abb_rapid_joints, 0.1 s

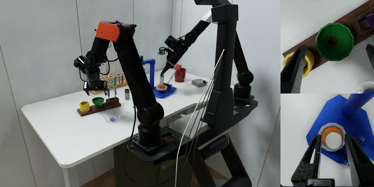R joints 35 111 -64 4 2 -8, 358 -71 136, 43 39 -82, 67 -74 0, 30. L joints 11 114 -59 3 -25 39, 400 331 91, 47 -32 -82, -58 -82 -1, 77. Camera -496 756 501, 73 -57 -39, -61 -79 0
T_ROB_R: MoveAbsJ [35.0,111.1,-64.3,4.4,1.6,-8.2], vmax, fine, tool0;
T_ROB_R: g_MoveTo 29.9;
T_ROB_L: MoveAbsJ [10.6,114.1,-58.5,3.2,-24.9,39.2], vmax, fine, tool0;
T_ROB_L: g_MoveTo 77.2;

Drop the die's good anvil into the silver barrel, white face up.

T_ROB_R: MoveAbsJ [35.0,111.5,-64.5,4.7,1.5,-8.3], vmax, fine, tool0;
T_ROB_R: g_MoveTo 18.4;
T_ROB_L: g_MoveTo 78.3;
